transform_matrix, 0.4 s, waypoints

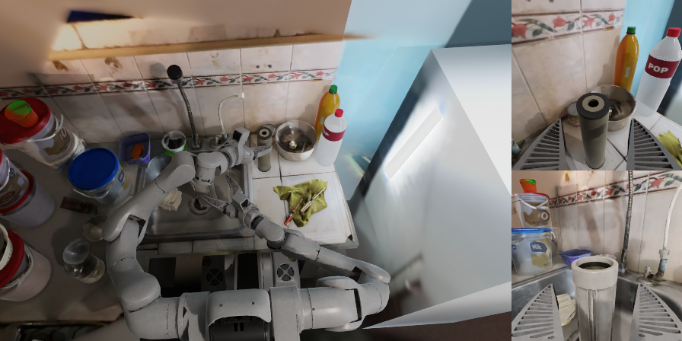R 516 106 118, 74 65 -18, 66 -75 0, 119. L 632 -78 253, 66 -51 -54, -61 -79 0, 99. Camera -94 -47 1230, 52 -1 -85, -6 -100 -2
right matrix: 0.133 0.663 0.737 0.516 0.118 -0.748 0.653 0.106 0.984 0.000 -0.178 0.118; gripper: 0.119
left matrix: 0.427 -0.614 0.664 0.632 -0.337 -0.789 -0.513 -0.078 0.839 -0.005 -0.544 0.253; gripper: 0.099

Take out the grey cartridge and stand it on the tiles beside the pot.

right gripper: 0.120
left matrix: 0.422 -0.625 0.657 0.625 -0.339 -0.781 -0.525 -0.074 0.841 -0.001 -0.541 0.258; gripper: 0.100
